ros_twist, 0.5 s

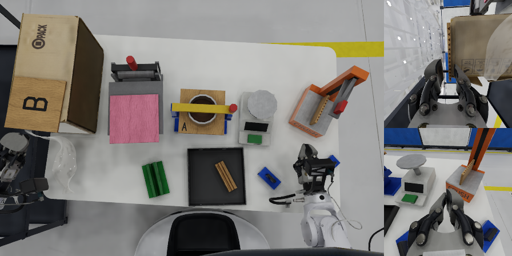R 380 -308 104, 98 4 -20, 4 -100 -1, 0. L 412 477 243, 89 -46 0, 0 0 -100, 23. Camera 300 40 983, 17 0 -99, -3 -100 0

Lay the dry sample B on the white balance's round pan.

right_twist: {linear: {x: 0.000, y: 0.000, z: 0.000}, angular: {x: 0.00, y: 0.00, z: 0.00}}
right_gripper: {position: 0.000}
left_twist: {linear: {x: 0.026, y: -0.014, z: 0.000}, angular: {x: 0.00, y: 0.00, z: 0.00}}
left_gripper: {position: 0.024}
